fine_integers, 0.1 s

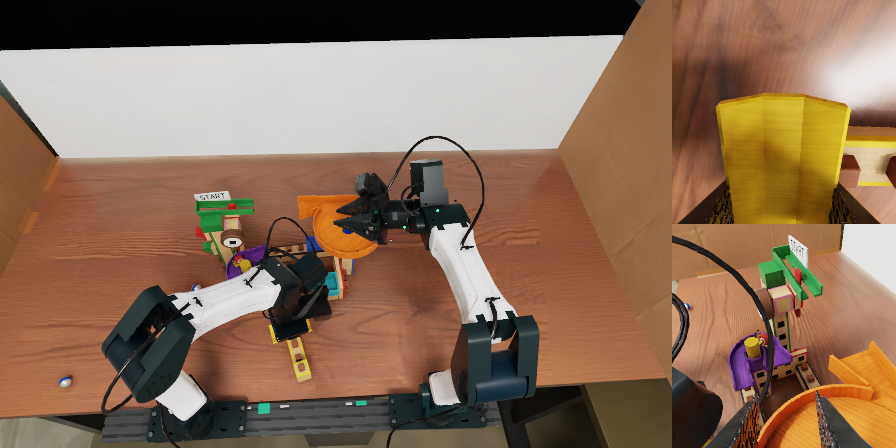R 317 -65 301, 20 94 -29, 98 -21 0, 30. L 182 60 60, 0 -1 -100, -96 -29 0, 43. Camera -150 -30 964, 56 -2 -83, -4 -100 0
31686,-6482,30106,-15994,-12872,-11905,2971,18218,5989,5990,25105,-18718,123,4330

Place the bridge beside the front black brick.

31667,-6461,30112,-15982,-12882,-11922,2960,17850,5755,4522,25134,-18751,-287,0
